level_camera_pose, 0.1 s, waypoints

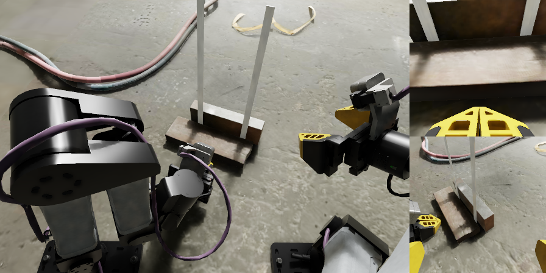R 195 350 257, -54 42 73, 82 8 56, 93. L -15 545 297, 39 37 84, 90 3 -43, 0. Camera 562, -2 82 57, 100 2 0
R549588314446542573582508556093 L496636324539537584590503457000

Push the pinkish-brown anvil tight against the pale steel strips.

R549588314446542573583508556093 L497634325539534585591500459000
